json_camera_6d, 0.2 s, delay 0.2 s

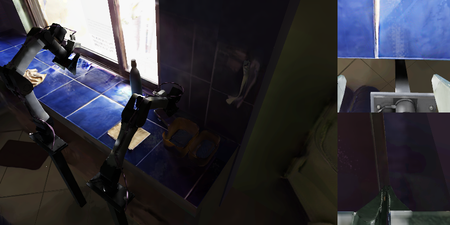R 17 2 1434, -7 7 100, 79 -60 10, 0. L -547 -236 1270, 26 39 88, 82 39 -42, 87. Camera 1006, 0 -73 -68
{"right": {"position": [0.017, 0.002, 1.434], "rotation": [-0.606, -0.795, 0.010, 0.792, -0.603, 0.098], "gripper": 0.000}, "left": {"position": [-0.547, -0.236, 1.270], "rotation": [0.505, -0.834, 0.220, 0.822, 0.389, -0.415], "gripper": 0.087}}

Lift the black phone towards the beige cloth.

{"right": {"position": [-0.004, -0.020, 1.399], "rotation": [-0.509, -0.861, 0.013, 0.832, -0.488, 0.262], "gripper": 0.056}, "left": {"position": [-0.547, -0.236, 1.270], "rotation": [0.505, -0.835, 0.220, 0.822, 0.389, -0.415], "gripper": 0.087}}
